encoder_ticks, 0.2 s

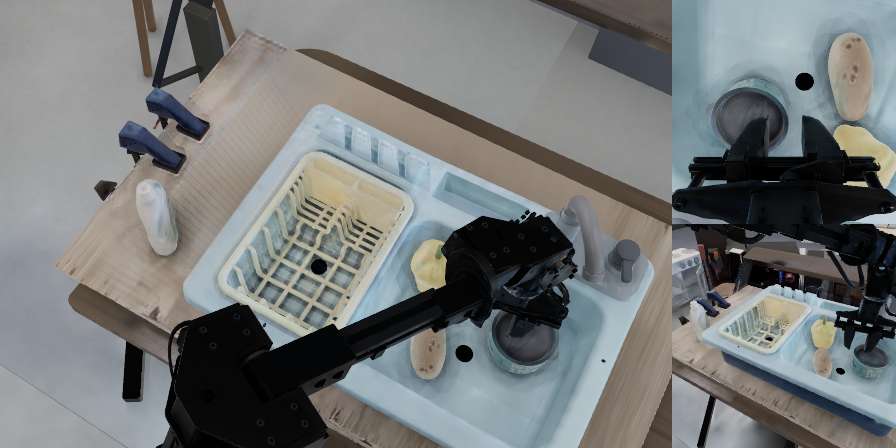R joints -28 20 -4 3 74 -38, 342 -173 90, -1 1 -100, -16 99 1, 28. Camera 14 -178 840, 40 22 -89, 49 -87 0
1732,2280,2002,2084,2892,1612,28

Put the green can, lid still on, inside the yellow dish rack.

1730,2282,2005,2085,2890,1614,27
